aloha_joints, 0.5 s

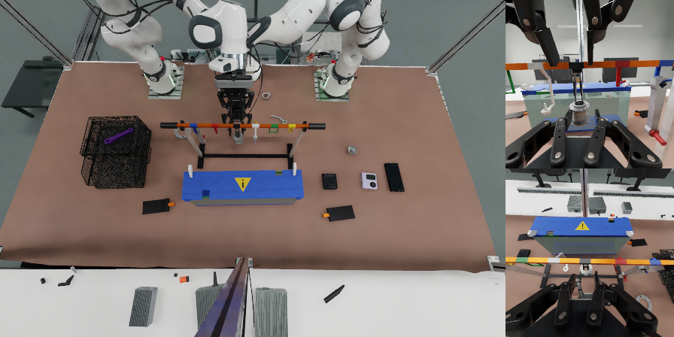R joints 11 2 49 -116 -38 129 79, 409 -38 341, 53 0 -85, 1 -100 0, 44. L joints -58 33 -15 -109 104 102 -140, 437 -47 229, 99 0 -14, -1 -100 -4, 52. Camera 868 27 1050, -31 0 -95, -1 100 0
[-1.016, 0.581, -0.259, -1.901, 1.816, 1.784, -2.435, 0.59, 0.185, 0.032, 0.857, -2.025, -0.665, 2.251, 1.385, 0.50]

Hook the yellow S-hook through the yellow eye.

[-1.040, 0.529, -0.295, -1.964, 1.752, 1.740, -2.441, 0.59, 0.185, 0.032, 0.857, -2.026, -0.665, 2.251, 1.385, 0.50]
